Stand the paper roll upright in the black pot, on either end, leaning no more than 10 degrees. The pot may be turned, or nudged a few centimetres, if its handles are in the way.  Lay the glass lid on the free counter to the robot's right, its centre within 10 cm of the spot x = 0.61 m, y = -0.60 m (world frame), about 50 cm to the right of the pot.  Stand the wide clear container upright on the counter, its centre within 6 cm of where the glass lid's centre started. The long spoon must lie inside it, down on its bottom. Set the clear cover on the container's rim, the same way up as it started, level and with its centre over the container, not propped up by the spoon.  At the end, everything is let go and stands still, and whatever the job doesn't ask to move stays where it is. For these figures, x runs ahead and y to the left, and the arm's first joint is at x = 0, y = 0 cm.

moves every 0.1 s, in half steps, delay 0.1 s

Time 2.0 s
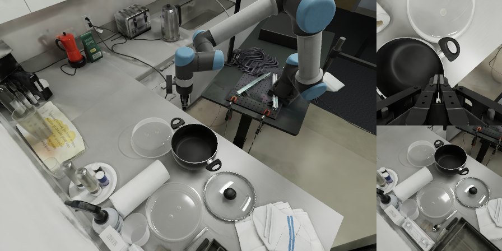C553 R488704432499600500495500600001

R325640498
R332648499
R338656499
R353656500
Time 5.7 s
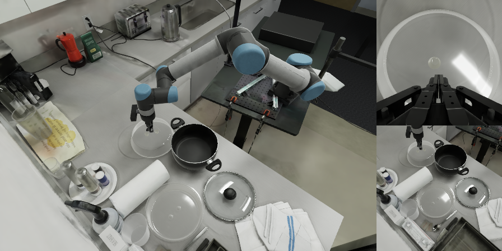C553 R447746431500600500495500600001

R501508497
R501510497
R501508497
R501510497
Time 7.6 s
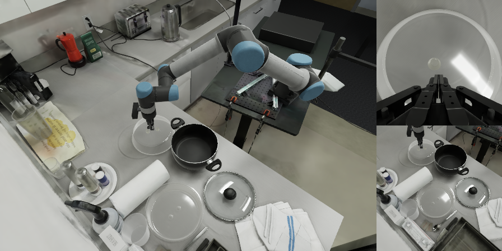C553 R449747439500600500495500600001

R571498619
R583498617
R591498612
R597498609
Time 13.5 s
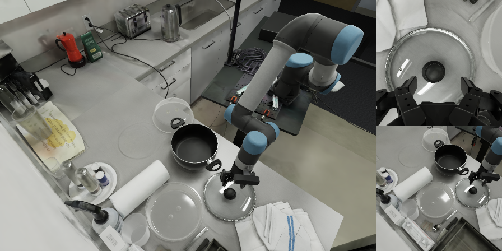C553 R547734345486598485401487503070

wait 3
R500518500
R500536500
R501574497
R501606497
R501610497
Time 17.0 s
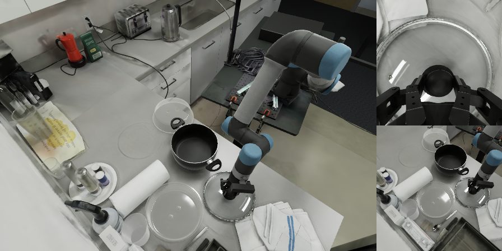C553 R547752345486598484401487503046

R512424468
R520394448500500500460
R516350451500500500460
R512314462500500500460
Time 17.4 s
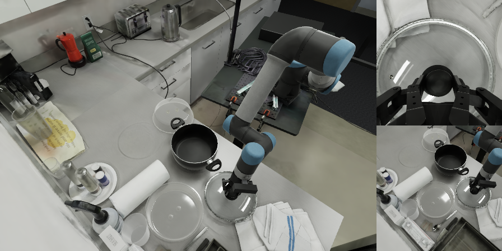C553 R549741340487598485401487503043

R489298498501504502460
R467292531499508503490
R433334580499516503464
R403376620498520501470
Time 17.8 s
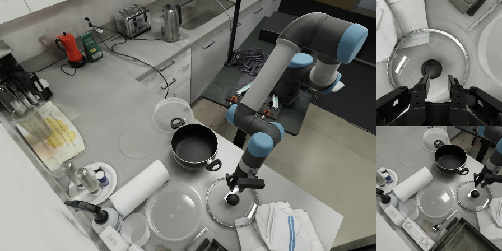C553 R545718343486598485401486506012

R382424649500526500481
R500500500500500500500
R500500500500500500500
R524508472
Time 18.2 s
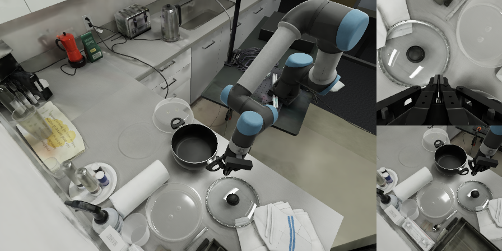C553 R538713351485598486402486511001

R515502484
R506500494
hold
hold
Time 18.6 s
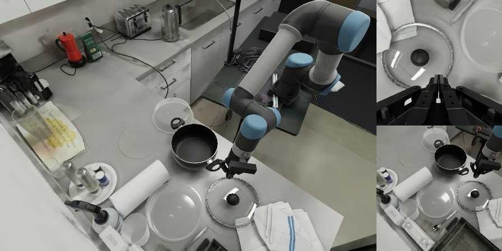C553 R540714348485598486401486510001

hold
hold
R502508495499508498540
R507518491497514497540
R517538481496530495540
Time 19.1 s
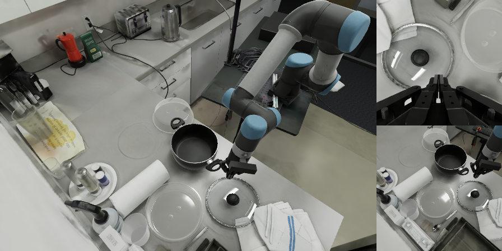C553 R540714348485598486402487511001

R526554472493544492540
R537576461490562489540
R545592454487576488540
R546596451486578486529
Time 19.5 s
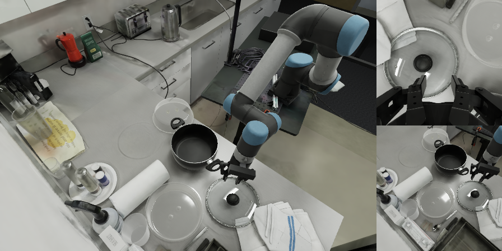C553 R543721344485598485405491531041

R545594454486578486529
R540580462490564489521
R531564469492552490507
R520544480495534493500
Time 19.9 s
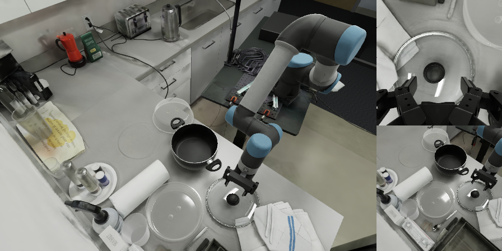C553 R549732339486598485419498559070

R512526487496520495500
R506514494499512498500
R503508497
R501504497
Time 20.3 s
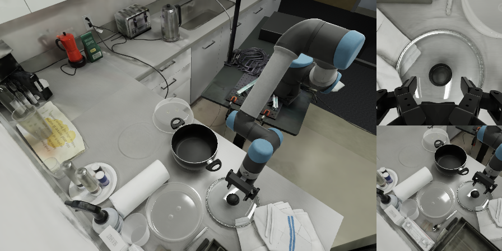C553 R550735338486598485424500565070

hold
hold
hold
hold
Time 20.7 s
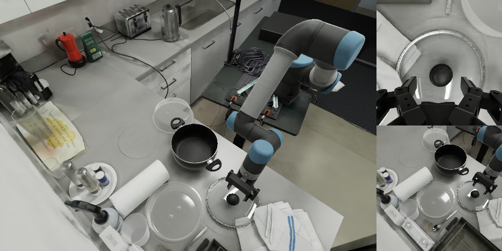C553 R550735337486598485425499566070

hold
R499518503
R497536503
R496570506
R494598506
R494604506
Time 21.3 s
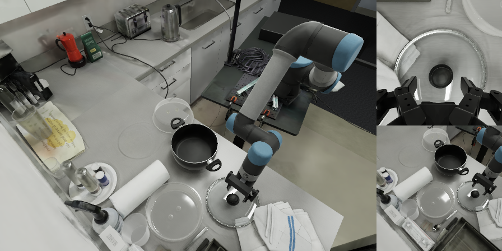C553 R550742337486598485425499566070

R496600508
R498574507
R500548506
R499528504
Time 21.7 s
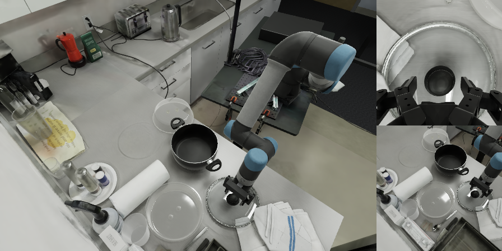C553 R549751338486598485425499566070

R501514504
R501506504
hold
hold
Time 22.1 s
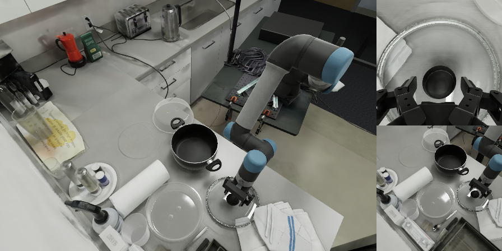C553 R549753338486598485425499566070

hold
R500496500
R499494498
R499494498
R499494498
R499496498
R499496498
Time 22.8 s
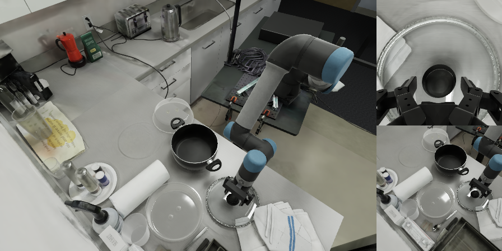C553 R550753338486598485425499566070

hold
hold
hold
R499500498500500500460
R499500498500500500460
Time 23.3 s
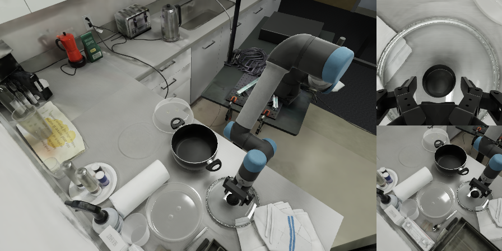C553 R550752338486598485425499566070

R499500498500500500460
hold
R500500500500500500460
R500502500500500500460
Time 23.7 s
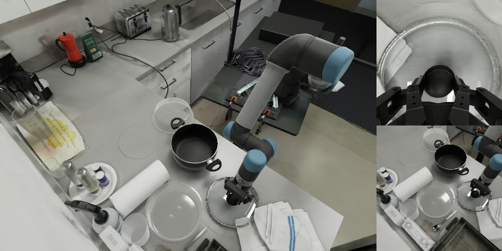C553 R549752338486598485425499566043

R500502500500500500460
R500502500500500500460
hold
hold
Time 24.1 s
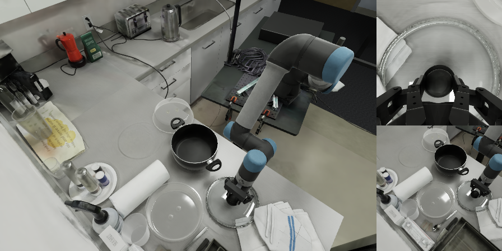C553 R549752338486598485425499566043

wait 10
R489494510
R478488521
R475466520
R475444518
R491422499
R508408482
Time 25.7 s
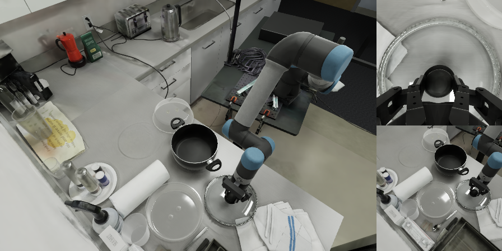C553 R547749340486598485425499566043

R513374478
R515346477
R499318496
R484302514498504501490
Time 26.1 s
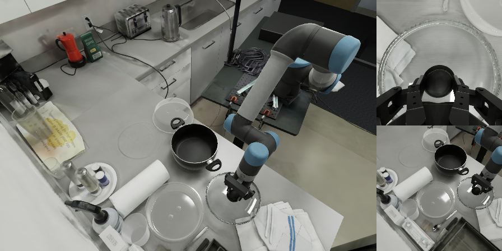C553 R548732338487598486425499566043

R451326558498510501490
R420356595498516501490
R392402631498522501490
R377442653498526501490
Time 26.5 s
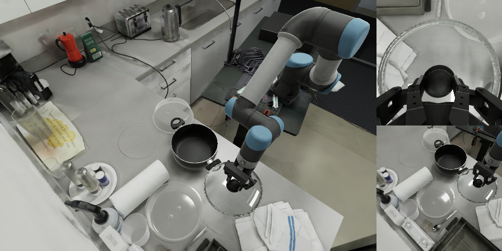C553 R542716345486598486428500569043

R367468667498528501490
R363484673498530501490
R362492676500530500490
R362494676500530500490
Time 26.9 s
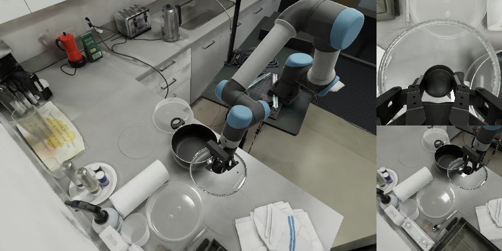C553 R524713367484598488438500578043

R362496678500530500490
R360496678498530501490
R360496678499530503490
R360496678499530503490
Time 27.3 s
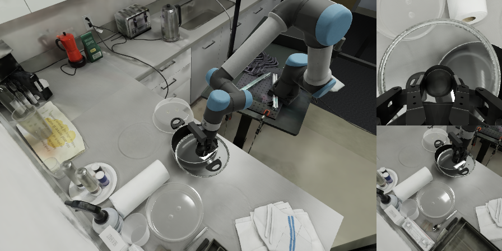C553 R509714385483598490447500585043

R360496678499530503490
R360498678500530500490
R360500676500532500490
R360500676500532500490
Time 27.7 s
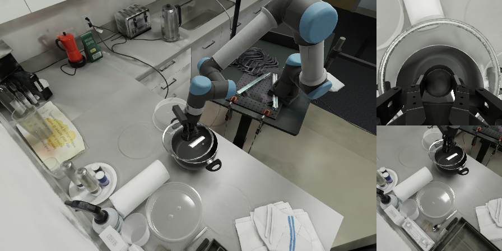C553 R492714407482598492458500591043

R360500676500532500490
R358500677500530500490
R358500677500530500490
R358500679498530501490
